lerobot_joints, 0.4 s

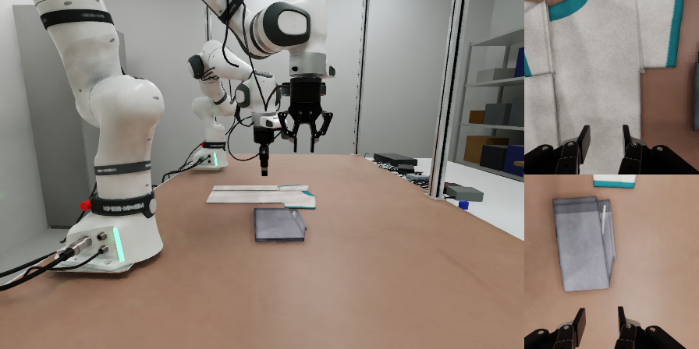R joints 51 -20 -32 -143 -13 125 -63, 410 -397 246, 0 0 -100, 100 2 0, 40. L joints -92 40 33 -92 -19 121 -55, 298 -65 114, 1 11 -99, 2 -99 -11, 39. Camera 331 -1159 340, -4 98 -21, 100 4 0
{"right_j1.pos": 50.5, "right_j2.pos": -20.5, "right_j3.pos": -31.7, "right_j4.pos": -142.6, "right_j5.pos": -12.7, "right_j6.pos": 124.5, "right_j7.pos": -63.2, "right_grip.pos": 45, "left_j1.pos": -91.9, "left_j2.pos": 40.4, "left_j3.pos": 32.6, "left_j4.pos": -92.1, "left_j5.pos": -19.2, "left_j6.pos": 120.6, "left_j7.pos": -54.8, "left_grip.pos": 44}

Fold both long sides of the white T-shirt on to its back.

{"right_j1.pos": 50.5, "right_j2.pos": -20.5, "right_j3.pos": -31.7, "right_j4.pos": -142.6, "right_j5.pos": -12.7, "right_j6.pos": 124.5, "right_j7.pos": -63.2, "right_grip.pos": 45, "left_j1.pos": -88.7, "left_j2.pos": 45.3, "left_j3.pos": 28.0, "left_j4.pos": -90.5, "left_j5.pos": -24.5, "left_j6.pos": 129.5, "left_j7.pos": -51.9, "left_grip.pos": 45}
